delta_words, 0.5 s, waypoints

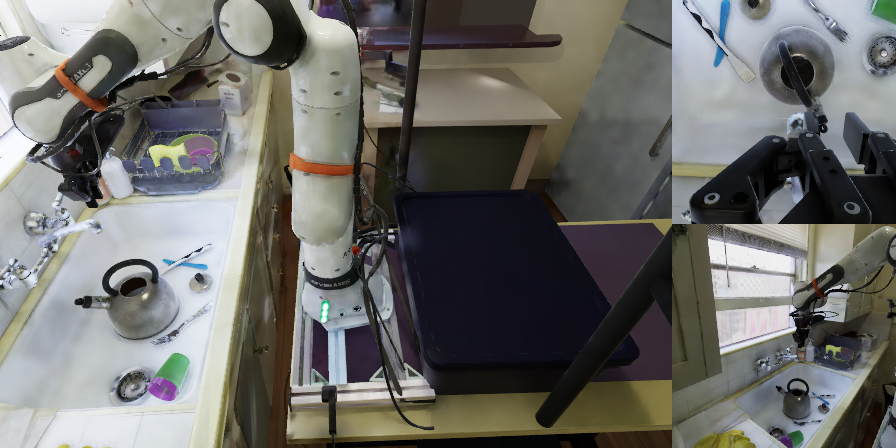R -549 558 712, -2 100 7, 4 7 -100, 23. Camera 852, 0 67 75, 100 0 0

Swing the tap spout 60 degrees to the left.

R left 53 down 29 away 49 tipnear 3 cw 2 tipright 1 close 20
